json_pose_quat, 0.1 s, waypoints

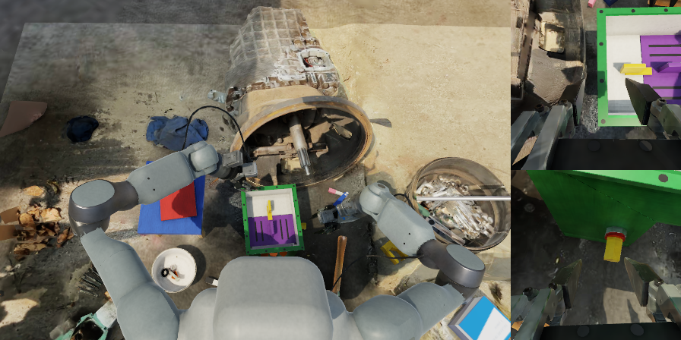R 382 -180 114, -9 57 -82, 95 30 10, 50. L 502 34 241, 5 -53 -84, -99 -11 0, 46. Camera 7 17 1583, 38 1 -93, 2 -100 -1
{"right": {"position": [0.382, -0.180, 0.114], "rotation": [0.213, -0.550, -0.778, -0.217], "gripper": 0.050}, "left": {"position": [0.502, 0.034, 0.241], "rotation": [0.188, 0.715, -0.641, 0.207], "gripper": 0.046}}

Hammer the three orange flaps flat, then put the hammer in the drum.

{"right": {"position": [0.342, -0.187, 0.127], "rotation": [0.176, -0.403, -0.882, -0.168]}, "left": {"rotation": [0.188, 0.716, -0.640, 0.206]}}
